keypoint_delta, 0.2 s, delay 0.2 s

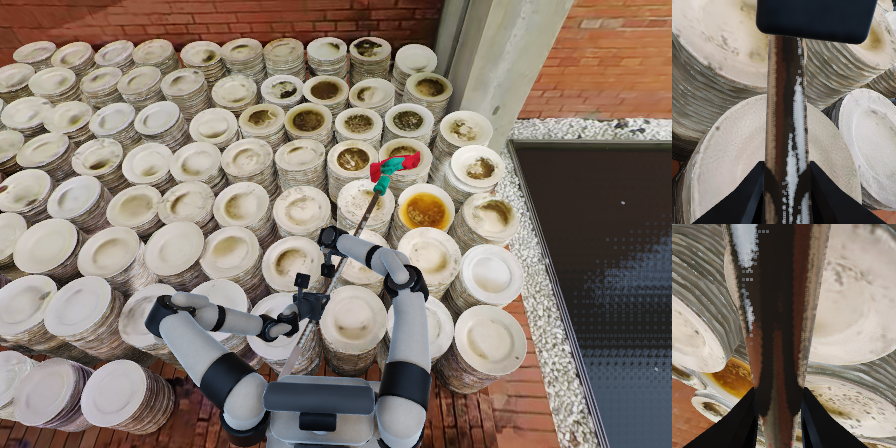R 31 1126 613, 46 86 24, -84 34 42, 22. L -46 1141 448, 63 52 57, 77 -50 -40, 22. Camera 1766, -1 84 54, 100 1 0

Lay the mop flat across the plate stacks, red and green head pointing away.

R501503499481508508518493490 L500499500522485488478513511
